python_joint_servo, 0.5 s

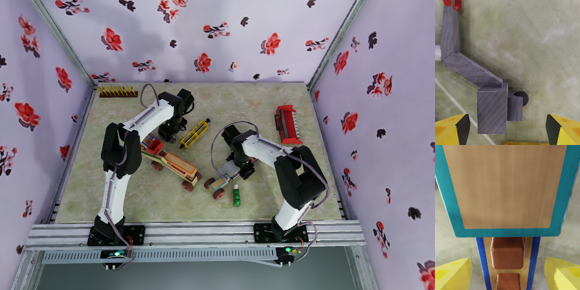R joints 30 99 59 -51 2 -98, 250 -163 23, 1 -3 -100, 79 62 -1, 57. L joints -29 130 112 -70 -15 -81, 415 126 56, 15 22 -96, 79 -61 -1, 61. Camera -121 -44 912, 48 -3 -88, -2 -100 2
right.servo_j([0.531, 1.730, 1.035, -0.881, 0.033, -1.706])
right.gripper.move(0.057)
left.servo_j([-0.501, 2.272, 1.951, -1.216, -0.264, -1.408])
left.gripper.move(0.061)

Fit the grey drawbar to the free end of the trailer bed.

right.servo_j([0.532, 1.731, 1.012, -0.845, 0.039, -1.701])
left.servo_j([-0.506, 2.249, 1.972, -1.251, -0.266, -1.402])
